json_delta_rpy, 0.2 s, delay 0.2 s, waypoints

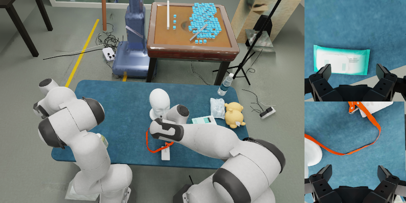R 340 30 165, 9 37 -93, -93 35 5, 85. L 407 620 149, -2 -3 -100, -95 32 1, 85. Camera -129 28 1169, 56 4 -83, 8 -100 1

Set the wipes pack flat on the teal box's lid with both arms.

{"right": {"position": {"x": 29.6, "y": 134.7, "z": -44.5}, "rotation": {"roll": 3.0, "pitch": -2.6, "yaw": 8.8}}, "left": {"position": {"x": 80.1, "y": 74.1, "z": -64.5}, "rotation": {"roll": -2.2, "pitch": 0.2, "yaw": -5.4}}}
